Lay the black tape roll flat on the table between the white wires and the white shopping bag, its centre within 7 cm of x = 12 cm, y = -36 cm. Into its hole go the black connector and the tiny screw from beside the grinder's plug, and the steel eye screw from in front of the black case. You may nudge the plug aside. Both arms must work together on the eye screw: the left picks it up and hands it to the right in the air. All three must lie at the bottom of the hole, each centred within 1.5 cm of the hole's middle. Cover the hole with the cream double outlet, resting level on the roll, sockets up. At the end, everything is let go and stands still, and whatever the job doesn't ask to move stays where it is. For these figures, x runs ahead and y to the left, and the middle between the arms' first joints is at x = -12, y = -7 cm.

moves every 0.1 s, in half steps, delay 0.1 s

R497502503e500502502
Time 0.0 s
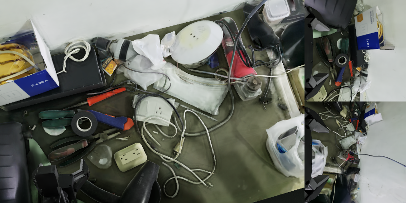C575 R602736300451558565581502559107e610753208 L436769283491559580599500511107e451762168

R493506511500500502500e497504505
R484512523501498506500e493508513
R473520535502498509500e487512519
R461526542501496513500e481516526
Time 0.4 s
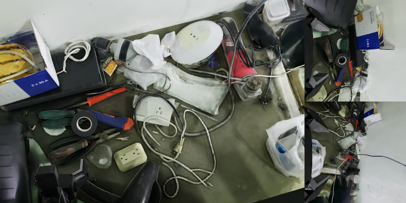C575 R599739304449556565580504559107e608754211 L436769283491559580599500511107e451762168

R448532551499494514500e477518534
R436534560499494514500e475520541
R418536564500492516500e469520544
R403538567500490516500e464520547
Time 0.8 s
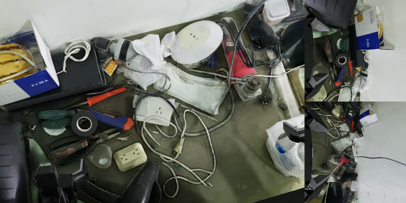C575 R587746316441551563577513562107e603758218 L436769283491559580599500511107e451762168

R386540569499488514500e462520554
R368536566497486514500e458516560
R351532562497484512500e456514563
R338530555496484509500e454510563
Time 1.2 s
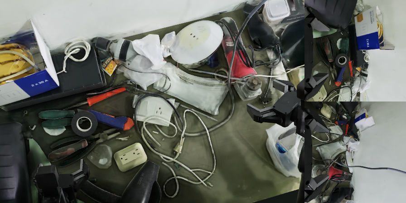C575 R562754330432546557571520568107e595761229 L436769283491559580599500511107e451762168

R325526543497482505500e451506564
R317522531498480501500e449502564
R310518517499478498500e447498565
R310516502501478494500e447494563
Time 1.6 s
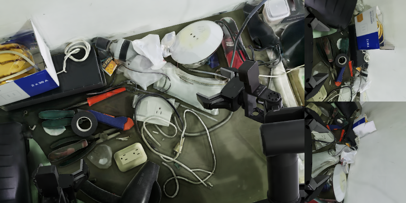C575 R526760337426547548562522575107e585762242 L436769283491559580599500511107e451762168

R311514488502478490500e448490561
R319516474505478487500e448486559
R332516463508478483500e449482555
R347520454509478480500e450480553
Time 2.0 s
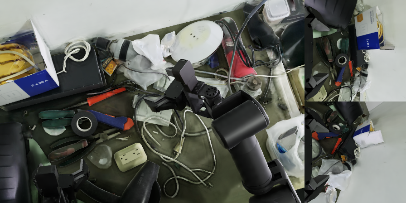C575 R489764333424553539553514584107e575759253 L436769283491559580599500511107e451762168

R362524449512480476500e453476550
R379526447516482475500e455474547
R398530446518482476500e461474542
R415530450521484474500e464474536
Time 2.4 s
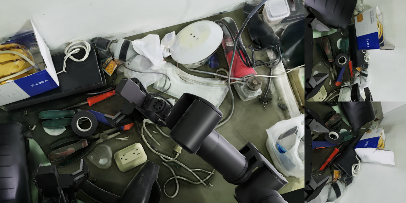C575 R464769323430562536543496590107e566755262 L436769283491559580599500511107e451762168

R431532456521486474500e465474535
R446530462520488476500e470476530
R460530470520490478500e475478525
R471528476519492482500e480480522
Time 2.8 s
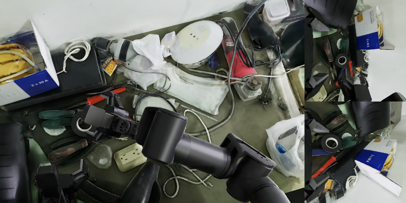C575 R453776315438567541533476591107e560750268 L436769283491559580599500511107e451762168

R480524483518494484500e484484517
R486518488515496487500e486486513
R490512489510496492500e489490510
R495506497505498495500e494494507
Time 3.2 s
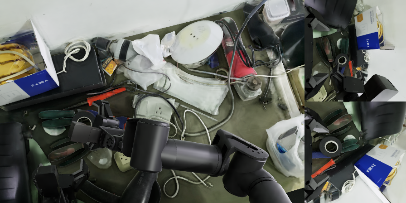C575 R450780312443568546528464589107e557747271 L436769283491559580599500511107e451762168

Re497496503
hold
hold
hold
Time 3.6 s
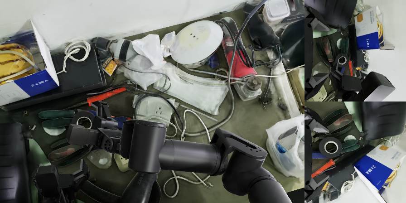C575 R450780313443568546527462589107e556747272 L436769283491559580599500511107e451762168

hold
R500502500500498500494
R500504502500498500494
R499508506500500500478
R496510509498500501481
R494512509498498501467e506486518
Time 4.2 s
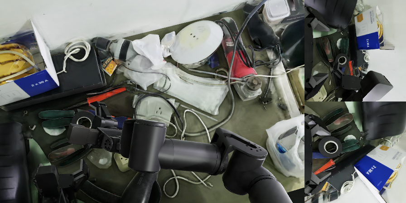C575 R449781313443568546527463589086e557746273 L436769283491559580599500511107e451762168

R493512511500498502477e507484520
R498510516502500500469
R497512512500500500480
R496516509500500502483
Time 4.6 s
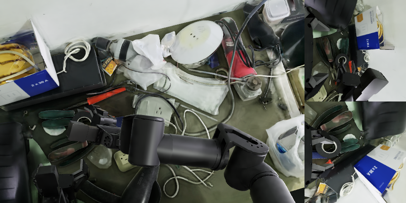C575 R448784315442568545527464589050e557744275 L436769283491559580599500511107e451762168

R493518511500500502492
R496522509498498500495e501490511
R496522509e501488513
R499516514
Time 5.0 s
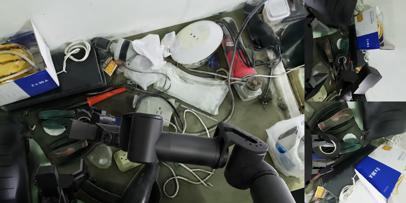C575 R446788317441568544526465590042e557743275 L436769283491559580599500511107e451762168

R500516508
R499510504
R500506502
R498502501500500500460
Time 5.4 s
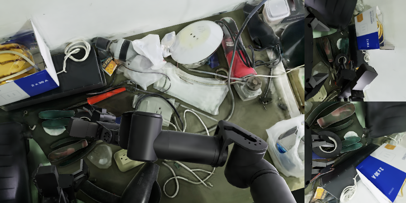C575 R447790318441568544527465590042e557743276 L436769283491559580599500511107e451762168

R498502500500500500460e500492508
R498500500500500500473e502492509
R500500500502500500477
R500500500502500500477
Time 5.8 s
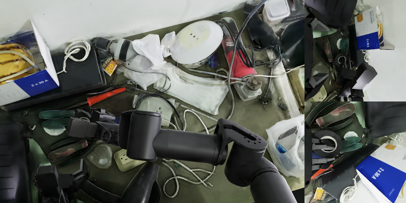C575 R446790318442568545527464589025e557742277 L436769283491559580599500511107e451762168

R500500500500498500476
R500494500
R500488502
R500480502
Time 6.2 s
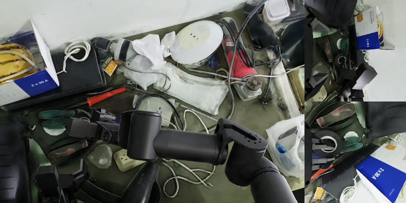C575 R446790318442568544526464590025e557741277 L436769283491559580599500511107e451762168

R500472502
R500470502
R501470502
R506472499
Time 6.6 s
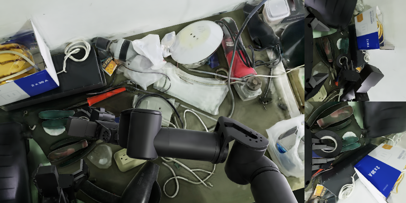C575 R447785318441568544526465590025e557740278 L436769283491559580599500511107e451762168

R509472498e511486515
R507474498e510484517
R508472502
R509474496
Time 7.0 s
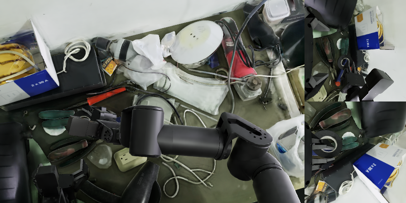C575 R448780317441568544526465590025e559738280 L436769283491559580599500511107e451762168

R509472498
R504478499
R504482499
R502490500
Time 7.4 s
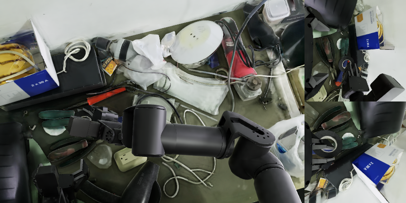C575 R450776316441568544526465590025e560738281 L436769283491559580599500511107e451762168

R501494502e504490509
Re504490509
R501498506
hold
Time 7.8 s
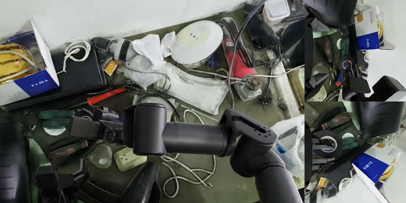C575 R450776316441568544526465590025e560737282 L436769283491559580599500511107e451762168

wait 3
R502500500e504502499
R504498499501502504490e514502501
R511498499502502509490e528500505
R521502499504502509490e544498507
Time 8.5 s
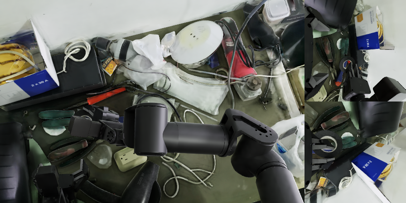C575 R450775316439565545528465589025e564737282 L436769283491559580599500511107e451762168

R530502497505502512490e554494507
R537500493504504516490e564492508
R550502490501508515490e573488506
R563504487496510516490e580484501
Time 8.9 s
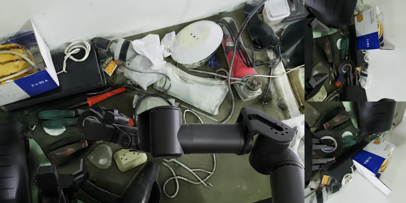C575 R458775315435558549536467587025e576735283 L436769283491559580599500511107e451762168

R575504488494516517490e589480497
R592510488490522516490e593474492
R604512487484528517490e596470487
R620514489480536514490e597466481
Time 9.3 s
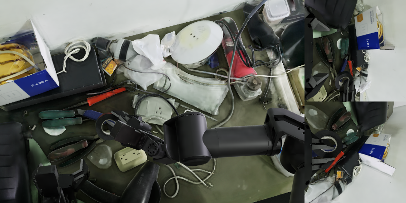C575 R475776313436553555554480582025e594730282 L436769283491559580599500511107e451762168

R632516489479542511490e595462474
R645518490475548510490e593458467
R655520489472554505490e590456460
R662522485471558501490e583454457
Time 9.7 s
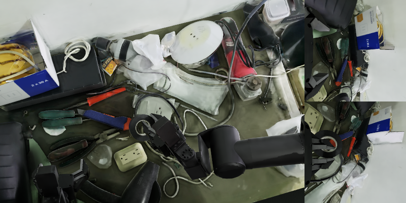C575 R505779312454560566581498558025e613722276 L436769283491559580599500511107e451762168

R664520477469560501490e576452453
R666520471470560497490e570452449
R658518463472560495490e560456449
R647516454473558493490e551460451
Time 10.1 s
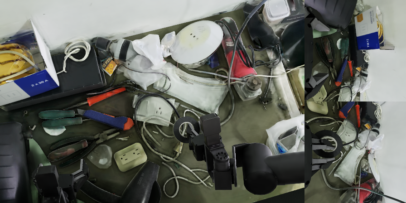C575 R540783307486575565599505515025e627713266 L436769283491559580599500511107e451762168

R632512448475552492490e543462453
R609506451479544493490e535466459
R588504454481536495490e527472465
R562500464486526497490e519480474
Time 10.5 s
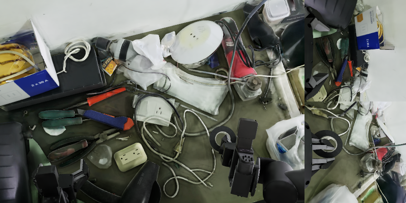C575 R564785296510585552598500481025e635706258 L436769283491559580599500511107e451762168

R536498478493516496490e510490484
R513500491499506498490e503498495
hold
hold
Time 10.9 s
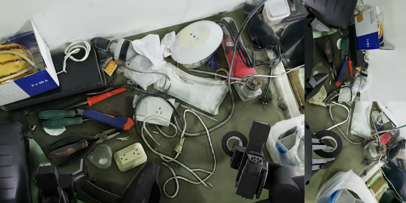C575 R568785294515586549596498474025e636704255 L436769283491559580599500511107e451762168

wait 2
R500502500
R500506500
R500514500
R500522500
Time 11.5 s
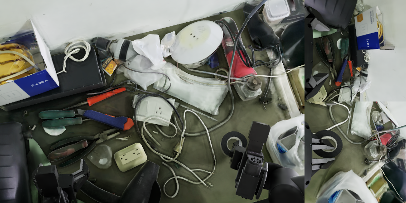C575 R568786294515586549596498474025e636705256 L436769283491559580599500511107e451762168

R500526500
R500526498
R500524498
R500526498498500500490
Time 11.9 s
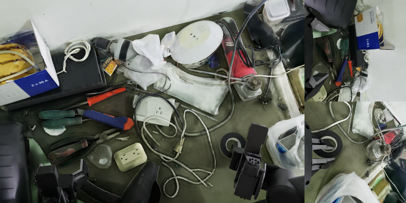C575 R568791294515586549596498474025e635708257 L436769283491559580599500511107e451762168

R500524500
R500522500
R500518500
R500514500
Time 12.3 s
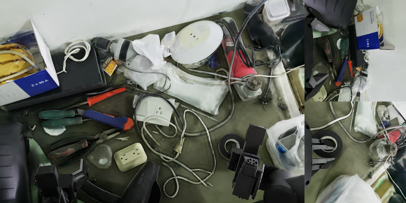C575 R569796294516586548596497474025e634709258 L436769283491559580599500511107e451762168

R498508500
R498506500
R500504500500500500516
R502502500500500500516
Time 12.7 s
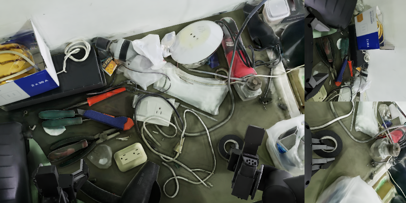C575 R568797294516586548596497474026e633710259 L436769283491559580599500511107e451762168

R500500502500500500513
hold
hold
hold
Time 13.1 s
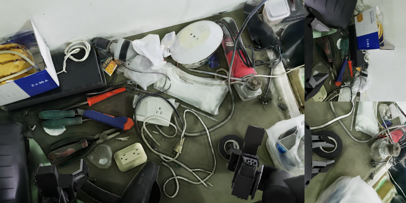C575 R568797294516586548596497474039e633710259 L436769283491559580599500511107e451762168

hold
R500494500
R500490500
R500482500
R500476500
R499474504500496500500
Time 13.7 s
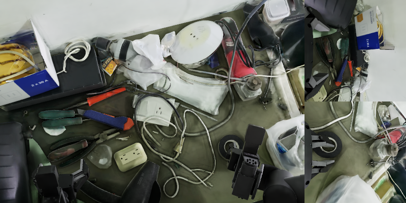C575 R568794294516586548596497474039e634708258 L436769283491559580599500511107e451762168

R499476506500492500500
R497476514502484500496
R496478517502478500500
R497480520500478500494
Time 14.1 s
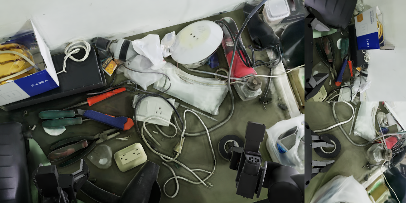C575 R568790295510586549599497485036e637704255 L436769283491559580599500511107e451762168

R495480519500478500500
R495478521502476500494
R497478522502476500495
R497478522502478500494
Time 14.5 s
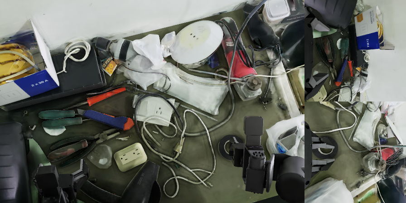C575 R566787299501587550600497504030e639699251 L436769283491559580599500511107e451762168

R496478524502478500500
R499480522502476500494
R498480524502476500495
R499480522502478500494
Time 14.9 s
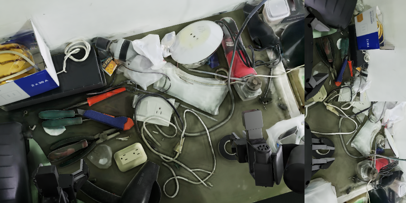C575 R565783302491587549598498522023e641695248 L436769283491559580599500511107e451762168

R498478524502478500500
R499480522502476499494
R498478524502476499495
R499482520502482500495
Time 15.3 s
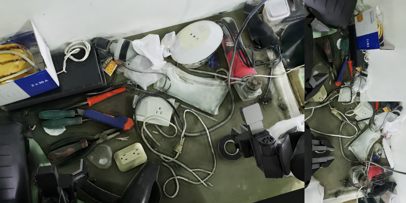C575 R564780305482587546592498540017e641693247 L436769283491559580599500511107e451762168

R500486518504488501500
R502494509
R501498502
hold
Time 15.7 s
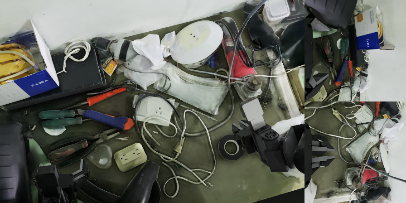C575 R564778308479586546590497544015e641693246 L436769283491559580599500511107e451762168

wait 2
R504504507499498498500e499502504
R516516520495492497500e495504511
R532532539491486494500e493508521
R554540555488484489500e488510530
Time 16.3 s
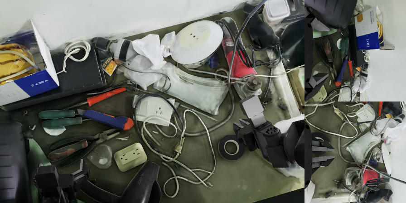C575 R567782311479589542586497550015e640693249 L436769283491559580599500511107e451762168

R572540559483484485500e485508537
R589534557477488484500e482506541
R593524550475496486500e482502541
R587510538476502488500e483496537
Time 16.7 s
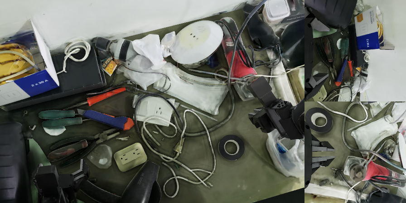C575 R584790321485596524581498559015e638694256 L436769283491559580599500511107e451762168

R572500526480502491500e485494529
R545496517487502493500e489496518
R517496508e496498507
hold
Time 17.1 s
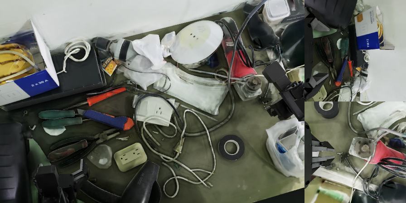C575 R594790324491599514582500558015e635694260 L436769283491559580599500511107e451762168

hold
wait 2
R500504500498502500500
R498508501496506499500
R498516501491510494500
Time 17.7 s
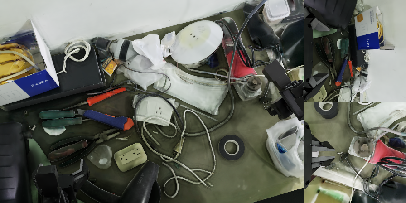C575 R593790324491599513583500556015e634694263 L436769283491559580599500511107e451762168

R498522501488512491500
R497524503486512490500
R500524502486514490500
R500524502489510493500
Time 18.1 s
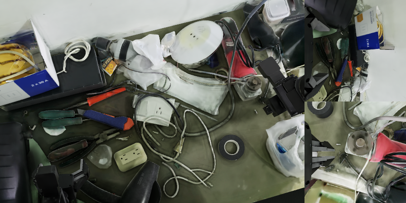C575 R592794325498600504588500548015e629696269 L436769283491559580599500511107e451762168

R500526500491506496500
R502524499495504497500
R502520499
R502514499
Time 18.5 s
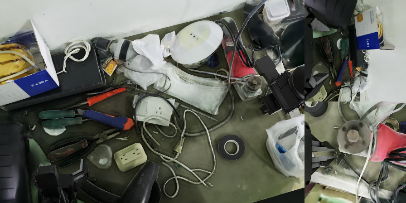C575 R592798325500600500589500545015e626697273 L436769283491559580599500511107e451762168

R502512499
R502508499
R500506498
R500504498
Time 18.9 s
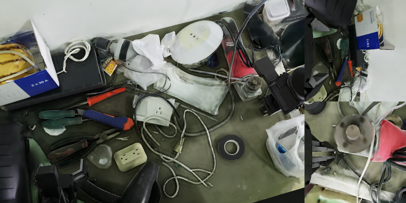C575 R592800325500600500589500545015e625698273 L436769283491559580599500511107e451762168

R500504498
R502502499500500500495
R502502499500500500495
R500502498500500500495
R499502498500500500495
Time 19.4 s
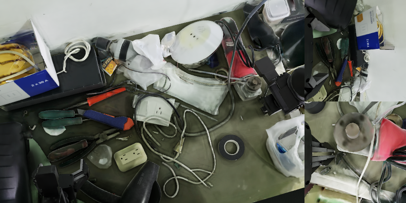C575 R593800325500600501589500545009e625698273 L436769283491559580599500511107e451762168

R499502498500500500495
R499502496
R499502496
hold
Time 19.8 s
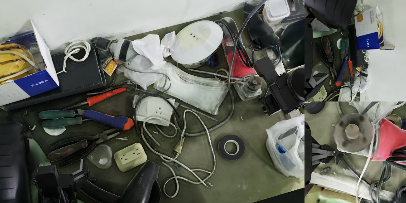C575 R592800325500600501589500545000e626698273 L436769283491559580599500511107e451762168

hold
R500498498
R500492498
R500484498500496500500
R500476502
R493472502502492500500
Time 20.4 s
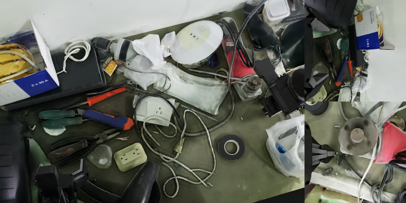C575 R592798323500600499588500547000e626697273 L436769283491559580599500511107e451762168

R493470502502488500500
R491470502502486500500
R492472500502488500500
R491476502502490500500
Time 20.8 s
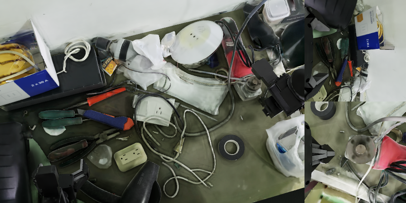C575 R591794322500600499584501555000e627696272 L436769283491559580599500511107e451762168

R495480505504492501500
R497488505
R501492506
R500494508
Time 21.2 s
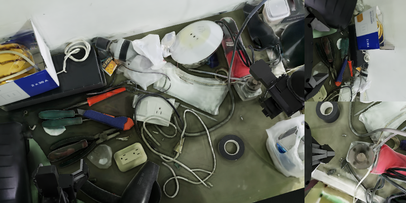C575 R590792321500600500582501558000e628695271 L436769283491559580599500511107e451762168

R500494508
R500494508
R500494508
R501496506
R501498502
